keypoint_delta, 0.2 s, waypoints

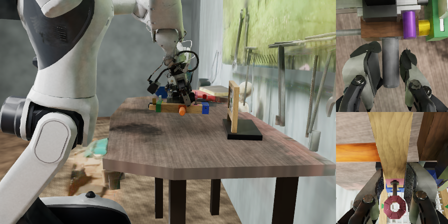R 75 220 1034, 29 96 -3, 9 0 100, 26. L 31 234 1144, -7 69 -72, -99 0 10, 21. Camera 336, 0 24 97, 100 0 0

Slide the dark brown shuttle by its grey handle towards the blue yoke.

R503498500504500526499499474 L505498501522500498481500502
